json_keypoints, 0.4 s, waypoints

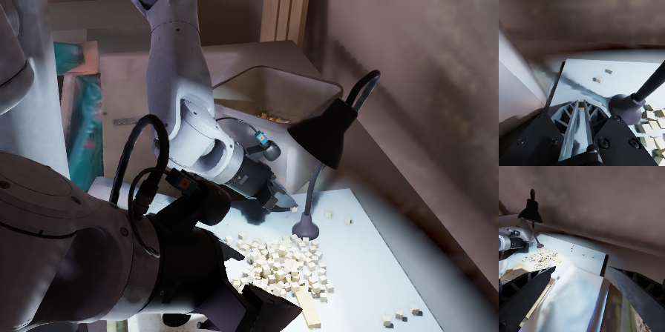R 251 -389 286, 75 34 -57, 40 -92 -1, 82. L 422 100 13, 75 6 -66, 8 -100 0, 8. Camera 151 -793 655, 18 84 -51, 98 -21 0
{"right": {"points": [160.8, -429.1, 353.8, 230.5, -341.9, 286.3, 271.4, -435.4, 284.9]}, "left": {"points": [332.0, 92.9, 92.2, 422.7, 86.3, 12.6, 420.5, 114.2, 12.7]}}

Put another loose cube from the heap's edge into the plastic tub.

{"left": {"points": [293.0, 110.0, 217.3, 363.6, 97.9, 120.4, 364.9, 117.9, 121.0]}}
